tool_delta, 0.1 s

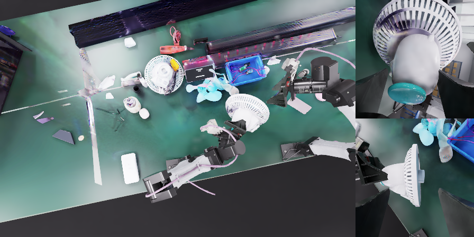R 396 817 235, -76 63 16, 51 42 75, 87. L 282 943 121, 33 40 85, 30 -90 31, 84. Camera 1090, 0 99 16, 100 0 0

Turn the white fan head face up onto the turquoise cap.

R501495497501501500500 L510521497493505493458
